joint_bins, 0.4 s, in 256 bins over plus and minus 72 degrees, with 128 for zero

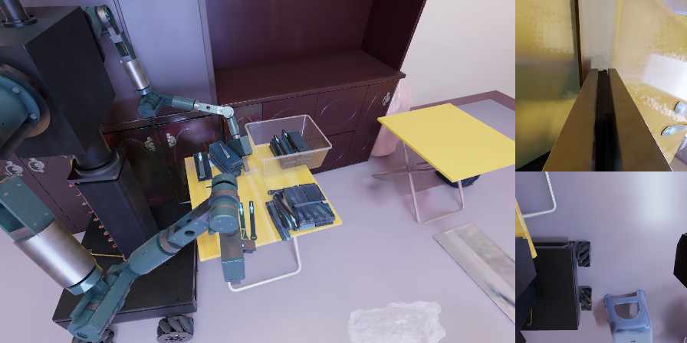R joints -70 73 99 -112 17 133 -5, 426 -414 295, 0 -1 -100, 2 -100 1, 80. L joints -100 -92 103 -71 -36 62 -29, 520 216 23, 22 -58 -78, 39 -69 62, 0. Camera 439 -738 920, 10 71 -69, 99 -14 0

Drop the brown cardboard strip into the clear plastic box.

128 128 128 128 128 128 128 255 129 127 127 130 127 123 132 0
